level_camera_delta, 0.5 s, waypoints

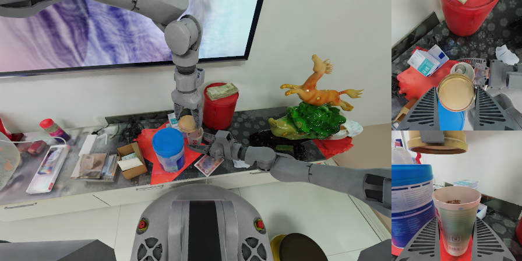R -8 637 455, -81 31 49, 52 0 86, 78. L -29 490 440, -1 100 1, 87 1 -49, 90. Base. Head 0 51. Camera 705, 0 78 63, 100 0 0

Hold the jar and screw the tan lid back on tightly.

R500500500500500500460 L528544511499501500459 E500499
